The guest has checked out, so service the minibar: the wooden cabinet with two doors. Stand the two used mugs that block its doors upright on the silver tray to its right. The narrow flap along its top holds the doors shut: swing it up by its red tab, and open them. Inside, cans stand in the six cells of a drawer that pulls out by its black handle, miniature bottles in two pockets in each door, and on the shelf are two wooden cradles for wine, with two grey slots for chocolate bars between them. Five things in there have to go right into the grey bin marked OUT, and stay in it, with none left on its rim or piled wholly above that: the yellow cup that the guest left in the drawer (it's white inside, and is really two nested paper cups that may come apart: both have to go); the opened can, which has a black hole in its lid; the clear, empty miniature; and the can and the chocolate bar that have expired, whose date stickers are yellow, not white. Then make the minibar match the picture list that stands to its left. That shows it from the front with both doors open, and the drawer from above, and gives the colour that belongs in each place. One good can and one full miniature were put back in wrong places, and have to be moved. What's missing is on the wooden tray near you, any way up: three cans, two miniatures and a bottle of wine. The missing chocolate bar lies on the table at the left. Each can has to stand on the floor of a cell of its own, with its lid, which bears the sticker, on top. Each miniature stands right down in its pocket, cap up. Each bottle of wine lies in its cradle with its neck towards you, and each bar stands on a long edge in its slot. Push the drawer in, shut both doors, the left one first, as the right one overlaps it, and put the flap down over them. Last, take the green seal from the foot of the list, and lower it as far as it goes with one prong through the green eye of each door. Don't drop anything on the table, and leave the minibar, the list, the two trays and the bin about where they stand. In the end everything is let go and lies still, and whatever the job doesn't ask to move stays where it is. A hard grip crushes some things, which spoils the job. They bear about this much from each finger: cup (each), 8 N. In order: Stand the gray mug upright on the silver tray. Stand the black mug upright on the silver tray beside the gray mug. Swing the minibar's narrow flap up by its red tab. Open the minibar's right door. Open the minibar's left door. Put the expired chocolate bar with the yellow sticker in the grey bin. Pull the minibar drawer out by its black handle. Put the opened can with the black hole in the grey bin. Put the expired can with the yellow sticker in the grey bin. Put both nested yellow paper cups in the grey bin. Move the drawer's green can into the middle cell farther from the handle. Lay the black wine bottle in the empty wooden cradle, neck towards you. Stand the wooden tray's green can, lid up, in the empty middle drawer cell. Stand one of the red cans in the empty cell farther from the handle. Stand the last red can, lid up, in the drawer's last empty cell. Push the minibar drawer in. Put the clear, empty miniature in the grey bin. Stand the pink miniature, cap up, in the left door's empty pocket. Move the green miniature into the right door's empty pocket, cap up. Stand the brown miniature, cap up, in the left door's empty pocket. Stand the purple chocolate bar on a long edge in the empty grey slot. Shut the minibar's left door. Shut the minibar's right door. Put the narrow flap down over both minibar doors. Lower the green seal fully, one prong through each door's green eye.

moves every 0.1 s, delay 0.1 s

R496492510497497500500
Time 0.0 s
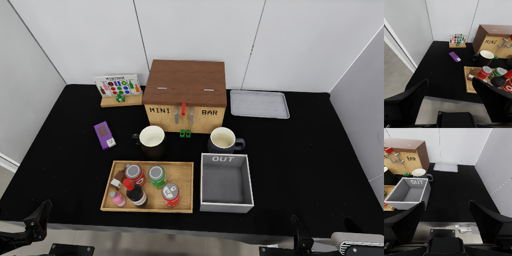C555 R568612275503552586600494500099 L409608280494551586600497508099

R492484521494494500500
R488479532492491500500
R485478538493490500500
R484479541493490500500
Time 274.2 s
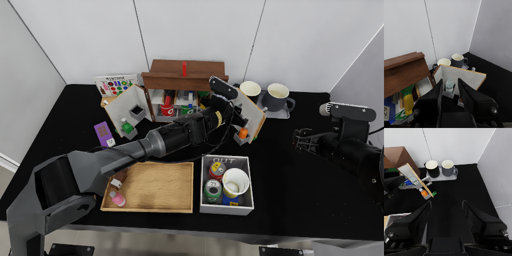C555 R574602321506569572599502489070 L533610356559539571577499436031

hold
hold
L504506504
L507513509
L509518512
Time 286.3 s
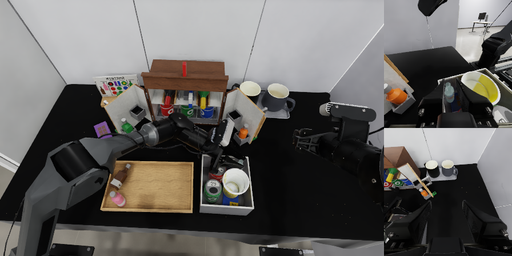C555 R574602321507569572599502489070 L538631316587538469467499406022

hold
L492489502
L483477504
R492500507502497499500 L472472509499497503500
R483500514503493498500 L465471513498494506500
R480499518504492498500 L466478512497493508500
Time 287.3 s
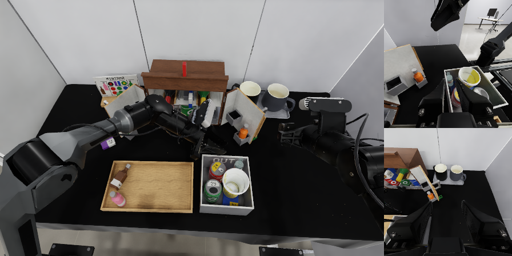C555 R565602328499565576600498502066 L522620323586546477478493403022

R457503518507486498500 L466495514497486510500
R456504516506486498500 L466495515497485510500
R469505510504490498500 L476497511498489507500
R468505507503490499494 L476497511499488506500
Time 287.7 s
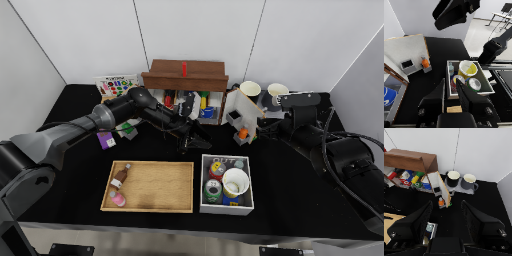C555 R551602335489560579598495517066 L512617326582555485490487401022

R463506505503489499494 L473497511499487506500
R456508506504487499500 L468495513498484508500
R468506504503490499500 L476495511499488506500
R467507502503490500500 L475496511500487506500
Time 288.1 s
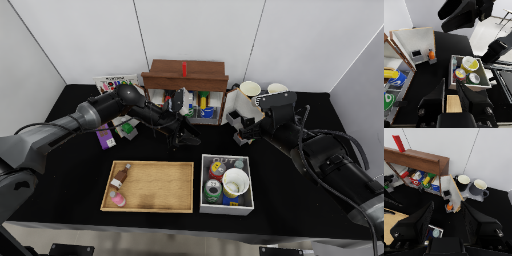C555 R542603337482557580596493527060 L505616328580560491501484401022

R463509500503488500500 L472497510499486506500
R455510499503486500500 L467496511499484506500
R467509499502490499500 L475496509500488504500
R467509496502490500495 L475496509500488504500
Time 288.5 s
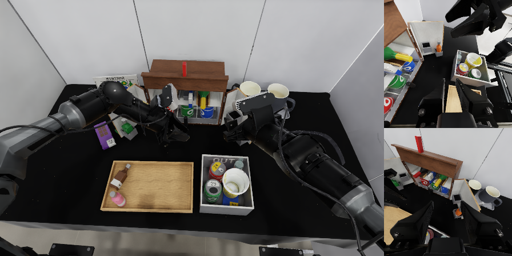C555 R529605339471555578591492540060 L495615331575566501516483403022

R464510494502488500495 L472496508500486505500
R457512492502486500500 L467495509499484506500
R468510494501489500500 L475496508500487504500
R468512491501489500500 L474496508501487504500
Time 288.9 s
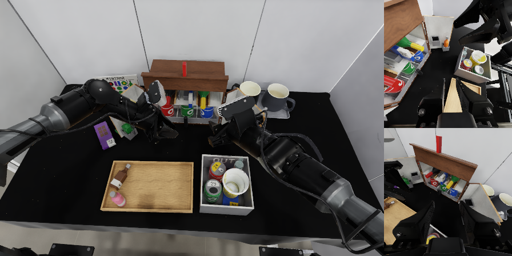C555 R518607338462553576586491550056 L487614333571570509529483406022

R465513489501488499500 L471496507501486504500
R457515486500487500500 L467495507501483505500
R469512489500490499500 L475496506501487504500
R470512488501490500495 L475496506501487503500
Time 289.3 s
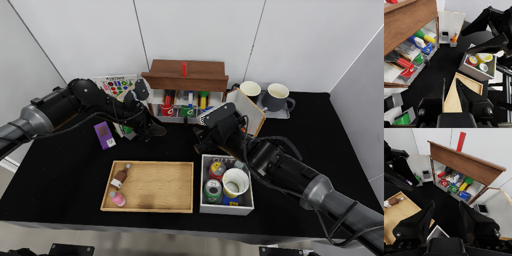C555 R506611335453553571580490560056 L478612334566574517541484410022

R467513485501489500495 L472496505501486503500
R460516482501487500500 L467495505501483504500
R471513485500490500500 L475495505502487503500
R472514483500490500500 L474495505503487503500
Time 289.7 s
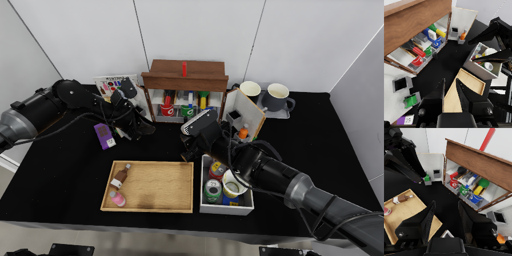C555 R496615332446553565572490568051 L470611335560577524554485417022

R470516479499489500500 L471495504503485502500
R464520476499487499500 L467494503502483503500
R474515481499490499500 L475495504502487502500
R475515479499490500500 L475495503503487502500
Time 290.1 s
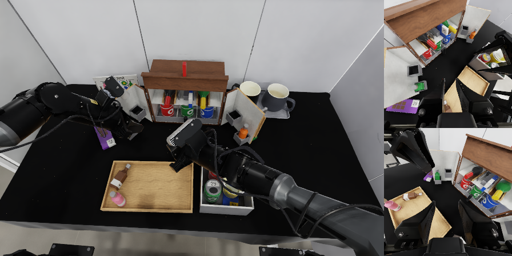C555 R486619327439554559564490576051 L461610335553578532565487425022

R473516476499489500500 L472495502503486502500
R468520472499487500500 L467494501503483502500
R477516478499490499500 L476495503504487502500
R478517477499490499500 L476495502504487501500
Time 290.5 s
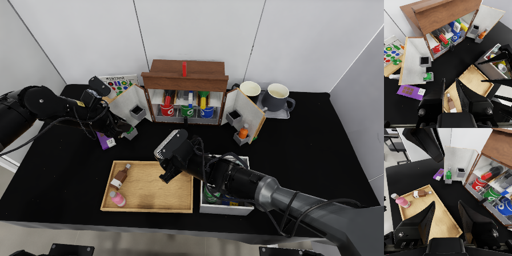C555 R478624321433554551556491582051 L453609335546580539575490434022

R477518473499489499500 L472494501504486501500
R473521468499487499500 L468493499504483502500
R480516475499490499500 L476494501504487502500
R481516474499490499500 L476494500505487501500
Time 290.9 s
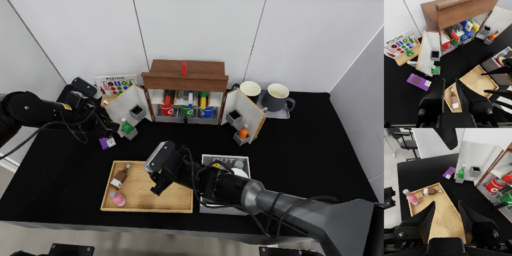C555 R470629314429556543547492588051 L445608334538580546583492445022

R479517470498489500500 L473494499505486501500
R476520465497488500500 L468493498506484501500
R482515473498491500500 L477494500505488501500
R483514472498491501500 L476494499506487501500
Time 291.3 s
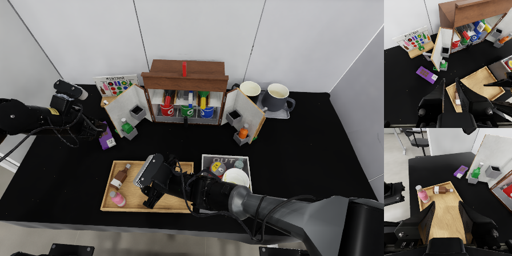C555 R463634306425557534537493593051 L437607333530580553590495457022

R480514468497490502500 L472493497506485501500
R480514468497490502500 L470492496506484501500
R482512470497491502500 L469491495507484501500
R485507477497493502500 L471492495507485501500
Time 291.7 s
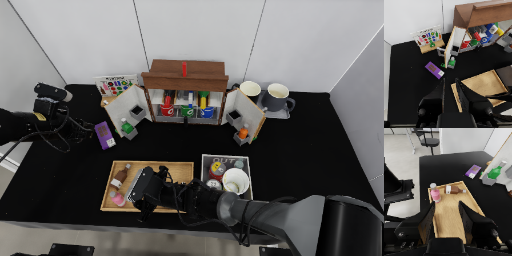C555 R457639298422557525528496596051 L429605330521578559595497470022

R488504481497494502500 L474493495507486500500
R489501484498495503500 L478494497507488500500
R492499489499497503500 L482494498507490500500
R494497492499498502500 L485494499506492501500
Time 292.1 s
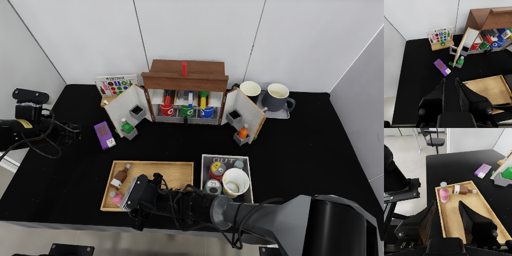C555 R454641294420557520523499597051 L422604328513576563599498483022

R496497495 L488494499506493501500
R497497496 L489494500505494501500
R498498496 L489495500505495500500
R498499496 L490495500505495500500
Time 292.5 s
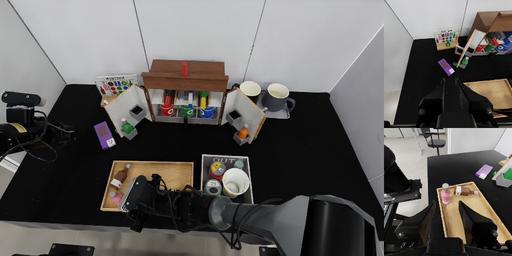C555 R453641293419556519523500597051 L418603327507575566600499491022

R498499497 L491495500505495500500
R499499498 L494495501505497500500
L496496502504498501500
L498496503504499501500
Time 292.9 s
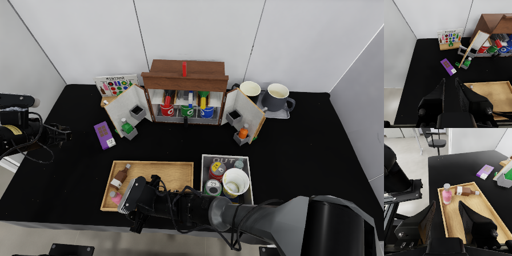C555 R453641292419556519522500598051 L416603326504574567600499495022

L498496503504499500500
L499496503504500500500
L500496503504500500500
L500497503503500500500
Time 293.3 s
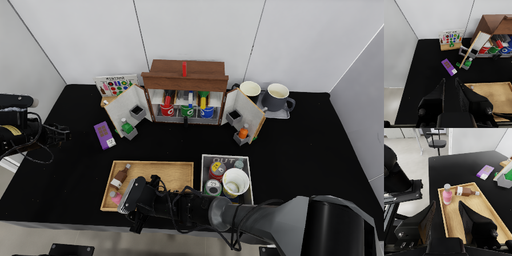C555 R452641292419556518522500598051 L415603326503573568600499496022

L500498502
hold
hold
hold
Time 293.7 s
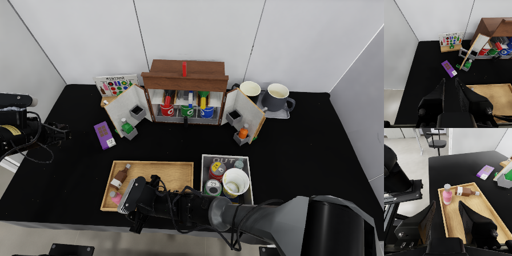C555 R452641292419556518522500598051 L415602327503572570600499496022

hold
R493504502
R486508504
R480511505
R479513505
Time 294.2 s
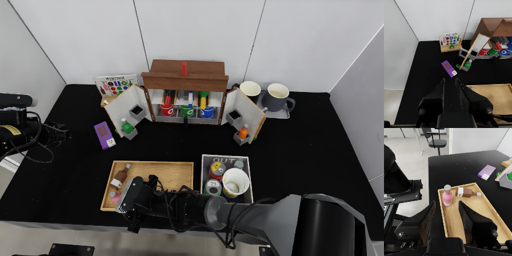C555 R450643292419556518522500598051 L415602327503571570600499496022

R481511505
R483509504
R490505503
R495502502
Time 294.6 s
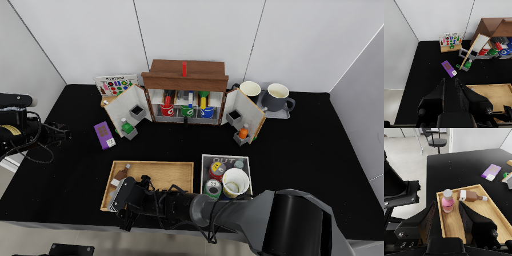C555 R444647293419556518522500598051 L415602327503571570600499496022

R498500501501500501495
R498499501501500501495
R499499501501500501492
R500500501500500500492
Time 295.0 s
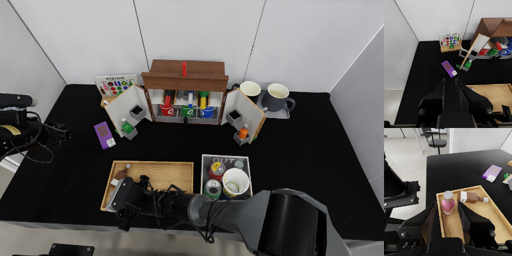C555 R443647294419555518521500598045 L415602327503571570600499496022

R500500501500500500492
R500500501500500500492
R500500501500500500492
R500500501500500500492
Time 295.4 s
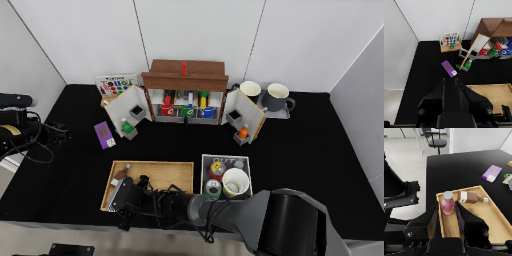C555 R443647294419555518521500598034 L415602327503571570600499496022

R500500500500500500492
R500500500500500500492
R500500500500500500492
R500500500500500500495
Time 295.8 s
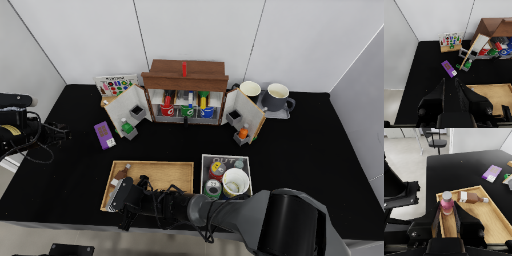C555 R443647294419555518521500598027 L415602327503571570600499496022

R500500500500500500495
R500492500500500500506
R500484500
R501478500
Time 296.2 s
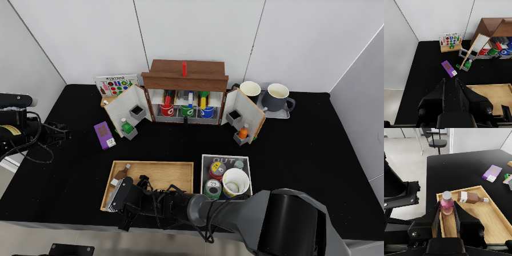C555 R443647293419556518521500598026 L415602327503571570600499496022

R501473501
R501479501
R501487501
R501493501
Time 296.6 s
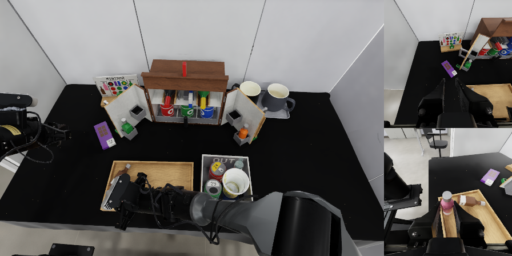C555 R443641293419555517520500598026 L415602327503571570600499496022

R501495502
R501494502
R501494502
R500496501
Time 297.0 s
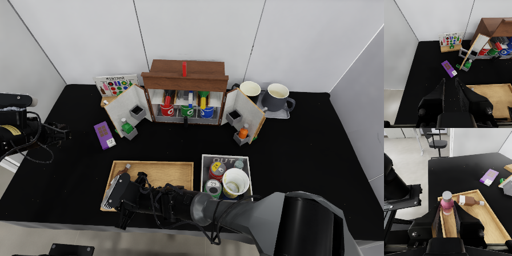C555 R443640294419556518521500598026 L415602327503571570600499496022

hold
hold
hold
R497491509502502501500
R494482518503504503500
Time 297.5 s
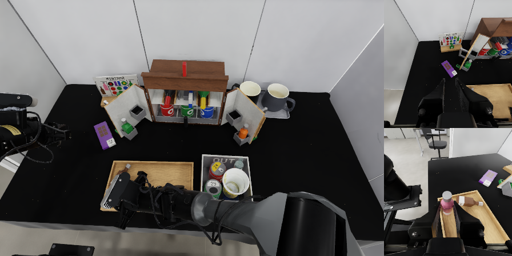C555 R443639294419555518522499598027 L415602327503571570600499496022

R492475526504506504500
R492472532504508505500
R494472538503510504500
R495474540503511504500
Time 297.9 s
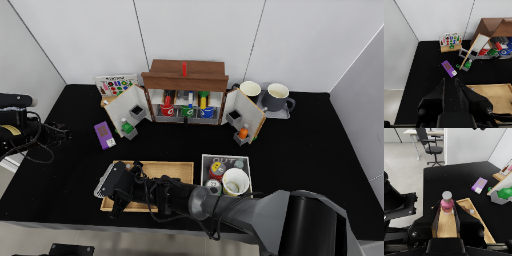C555 R440631301417550525527496596027 L415602327503571570600499496022

R497478543501512503500
R499483543501513501500
R500489541500512500500
R502492542499513500500
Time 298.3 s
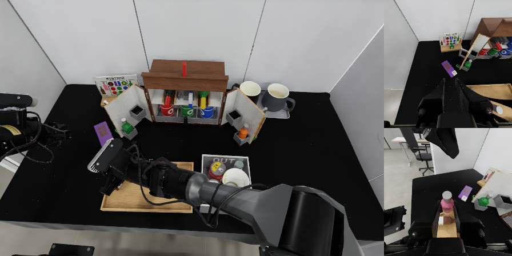C555 R438621314419546537539494592027 L415602327503571570600499496022

R503492543498514500500
R505492545498515499500
R504497532498511499500
R506498532498510499500
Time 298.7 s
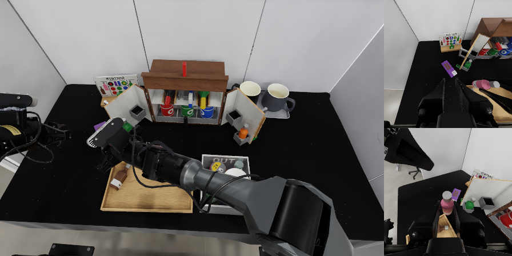C555 R439616327425545548552495585027 L415602327503571570600499496022

R507497536497511499500
R509495543497513499500
R508499532497510498500
R510500533497510498500
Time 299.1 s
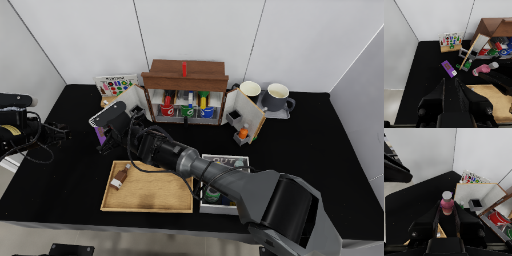C555 R441613338431546556562497579027 L415602327503571570600499496022

R511501536497511497500
R511501537496512497500
R513504539496512497500
R514506539496511497500
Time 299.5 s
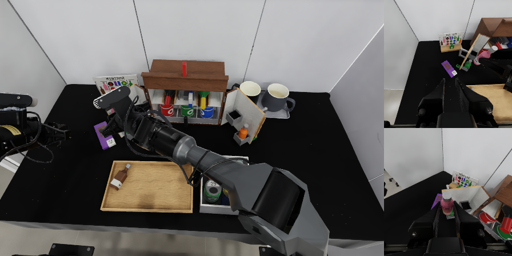C555 R444610349439548563571498571027 L415602327503571570600499496022

R513510537496510497500
R511513534496509497500
R508512523496506498500
R506513519497504498500
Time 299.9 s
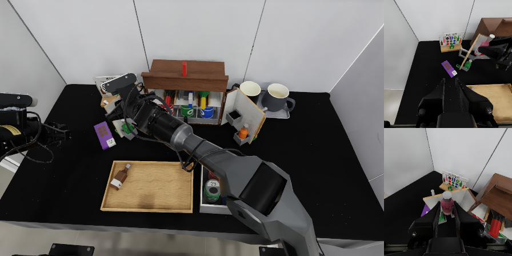C555 R447611359447552567578499563027 L415602327503571570600499496022

R505513516497503498500
R505513516498503498500
R505512514498502498500
R504513510
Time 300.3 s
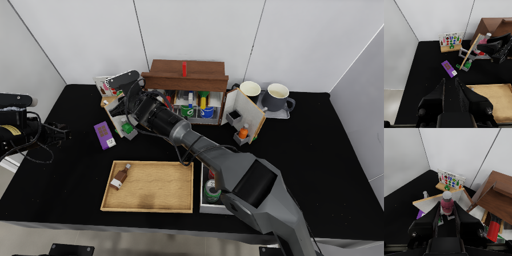C555 R449613364450554568580500560027 L415602327503571570600499496022

R503514508
R502514507499501499500
R502515507
R502516507
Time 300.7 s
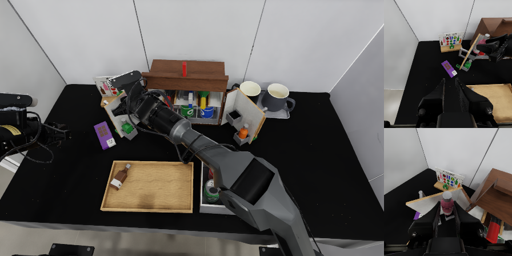C555 R449616365451555568581499559027 L415602327503571570600499496022

R502513506
R502511505
R502510504
R501510504
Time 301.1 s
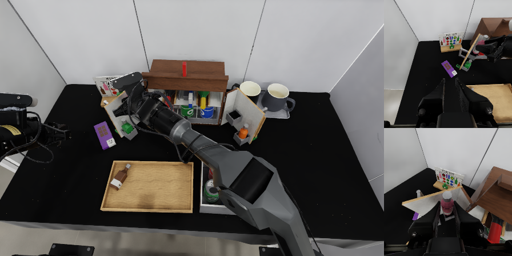C555 R450617366451555568581500559027 L415602327503571570600499496022

R501510504
R502509503
R501505502
R500502501
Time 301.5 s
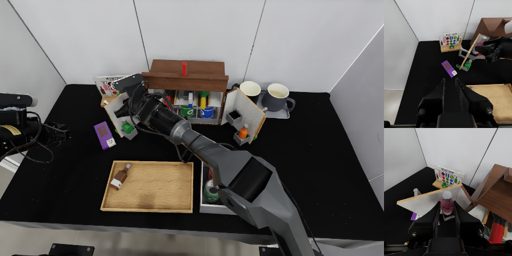C555 R450619367451555568581499559027 L415602327503571570600499496022

hold
R500498500
R500498500
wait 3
R500504500
R500510500499501500500
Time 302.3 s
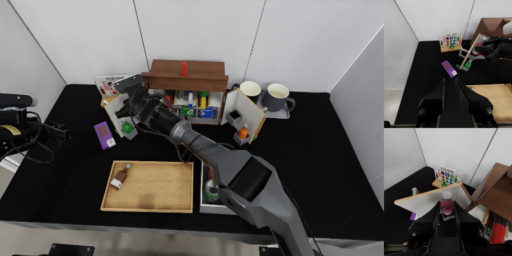C555 R450620367451555567581499559027 L415602327503571570600499496022

R500514500
R500516500
R499516500
R499512499
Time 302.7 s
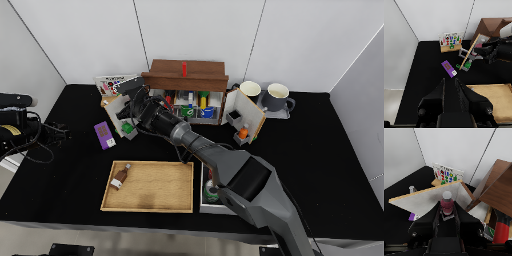C555 R450623367452555568581500558027 L415602327503571570600499496022

R500511499
R500511499
R500512499
R500511499
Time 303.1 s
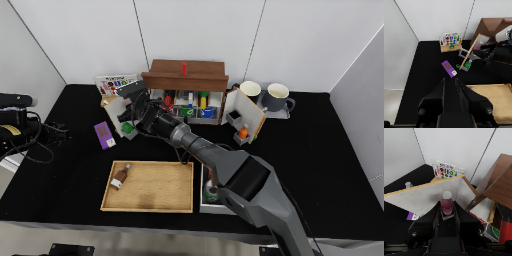C555 R450626367452555568581500558027 L415602327503571570600499496022

R500509500
R500507500
R500505499
R500504499
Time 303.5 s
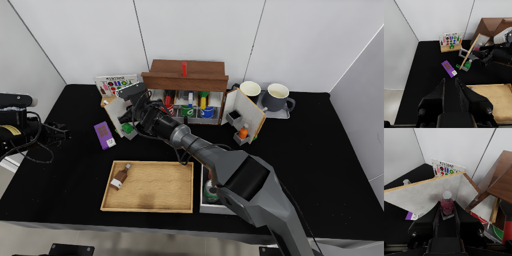C555 R450627367452555568581500558027 L415602327503571570600499496022

R500504499
R500504499
R500504499
R500503500
R500502500
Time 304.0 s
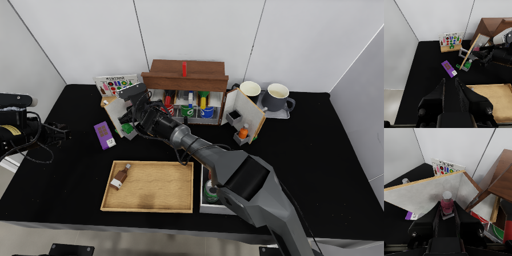C555 R450628367452556568581500558027 L415602327503571570600499496022

hold
hold
hold
R500499500500500501514
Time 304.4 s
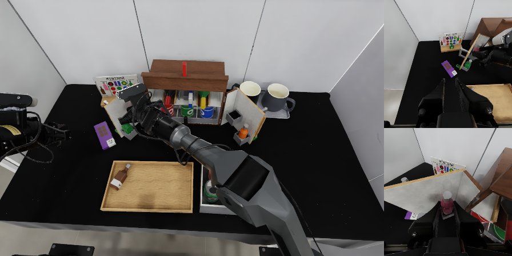C555 R450628367452556568581500558027 L415602327503571570600499496022

hold
R500500500500500500496
R501500500500500500492
R501500500500500500494
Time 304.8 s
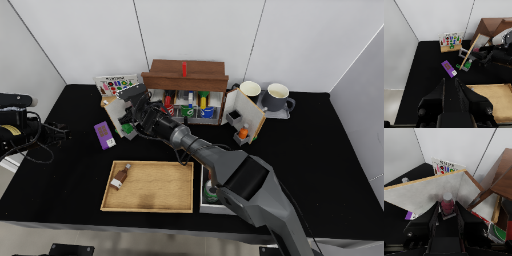C555 R450628367452556568581500558032 L415602327503571570600499496022

hold
hold
hold
hold
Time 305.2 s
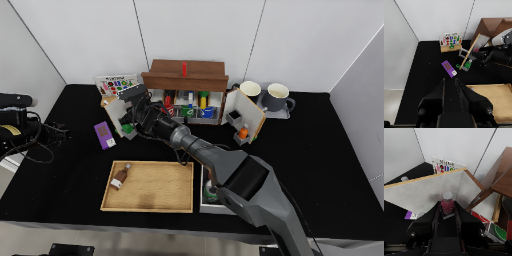C555 R450629367452556567581500558029 L415602327503571570600499496022

hold
R500499500500500500509
R500498500500500500509
R500498500500500500505
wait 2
